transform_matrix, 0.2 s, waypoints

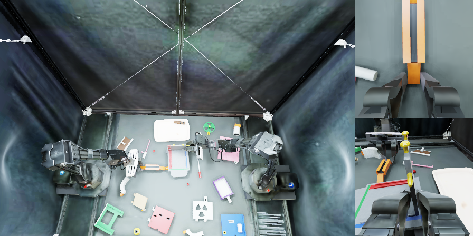R 172 -39 85, -1 94 -35, 100 0 -3, 7. L 66 201 18, -3 -29 -96, -100 1 2, 18. Camera -212 12 1254, 44 -1 -90, 2 -100 2
right matrix: 0.034 0.999 -0.009 0.172 0.349 -0.003 0.937 -0.039 0.937 -0.035 -0.349 0.085; gripper: 0.007
left matrix: -0.004 -1.000 -0.026 0.066 -0.958 0.011 -0.288 0.201 0.288 0.024 -0.957 0.018; gripper: 0.018

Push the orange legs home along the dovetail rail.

right matrix: 0.026 1.000 -0.009 0.171 0.343 -0.001 0.939 -0.041 0.939 -0.028 -0.343 0.095; gripper: 0.000
left matrix: -0.004 -1.000 -0.020 0.066 -0.954 0.010 -0.300 0.200 0.300 0.018 -0.954 0.020; gripper: 0.012
